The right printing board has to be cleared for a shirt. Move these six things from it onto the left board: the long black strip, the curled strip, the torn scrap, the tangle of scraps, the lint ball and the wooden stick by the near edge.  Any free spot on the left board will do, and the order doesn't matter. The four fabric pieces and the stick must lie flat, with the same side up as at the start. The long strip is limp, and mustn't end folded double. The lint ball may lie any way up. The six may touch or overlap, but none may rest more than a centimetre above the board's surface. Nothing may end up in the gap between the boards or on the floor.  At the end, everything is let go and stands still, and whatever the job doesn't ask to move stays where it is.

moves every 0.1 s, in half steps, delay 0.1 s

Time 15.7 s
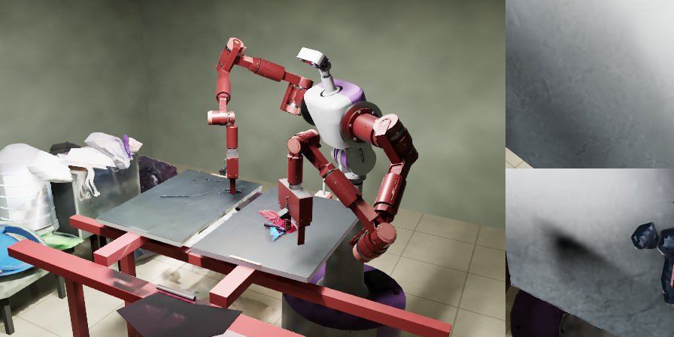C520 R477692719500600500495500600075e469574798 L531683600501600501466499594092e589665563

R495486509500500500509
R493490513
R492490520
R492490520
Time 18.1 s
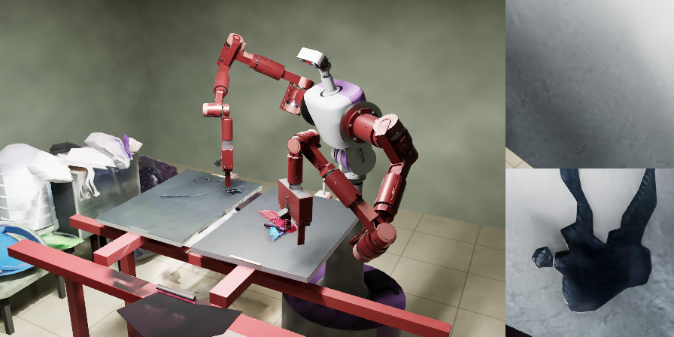C520 R472688730500600500495500600084e469571811 L531683600501600501466499594092e589665563

R499504501
R500506500
R501506501
R499504501
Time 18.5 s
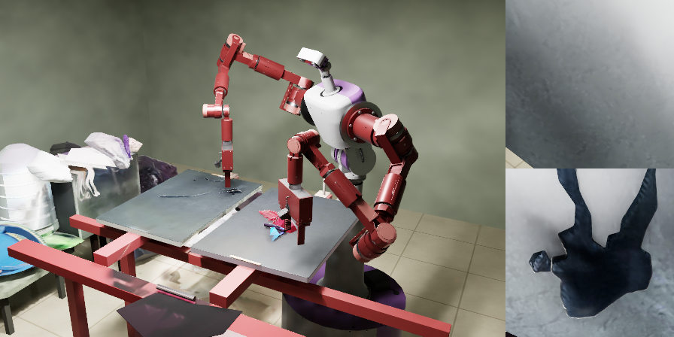C520 R472690730500600500495500600084e468571810 L531683600501600501466499594092e589665563

R500504500
hold
hold
hold
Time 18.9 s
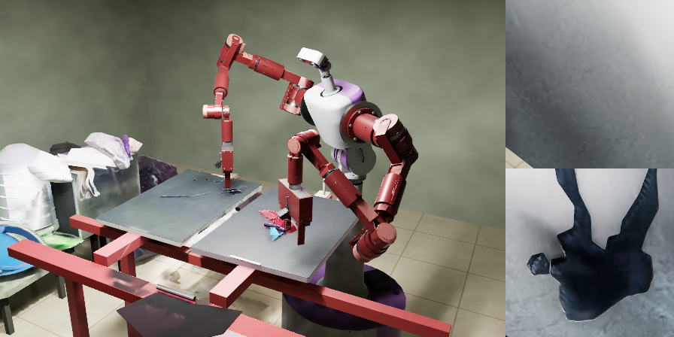C520 R472690730500600500495500600084e468572810 L531683600501600501466499594092e589665563

hold
R507508501
R516518501
R518522501
R518522501
R517520502
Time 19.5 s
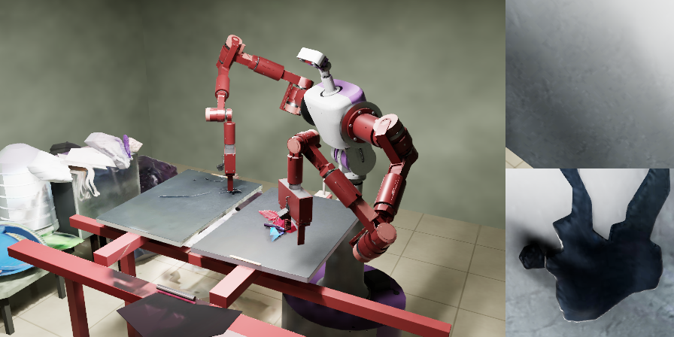C520 R475694730500600500495500600084e468573809 L531683600501600501466499594092e589665563

R516518501500502500500
R510518501
R504518501
R503514500
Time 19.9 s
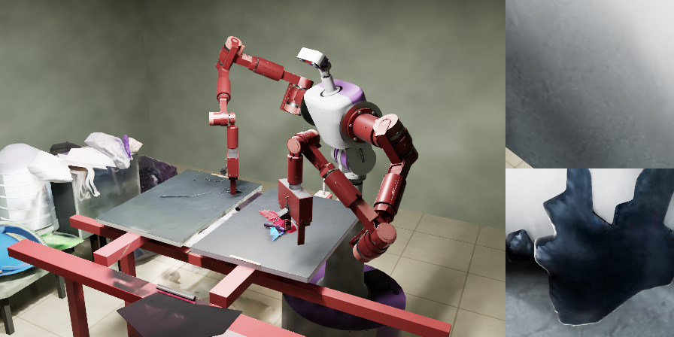C520 R477698731500600500496500600084e467574807 L531683600501600501466499594092e589665563

R503510500
R500510500
R500506500500500500466
R500500500500500500466
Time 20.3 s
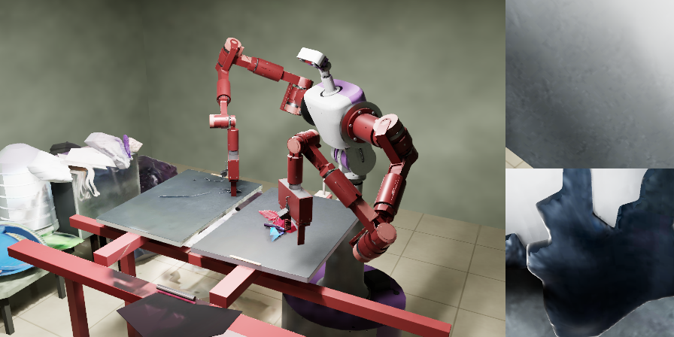C520 R478700731500600500496500600075e467575806 L531683600501600501466499594092e589665563

R501500499500500500486
R501500499500500500488
R500500500500500500489
R500500500500500500489
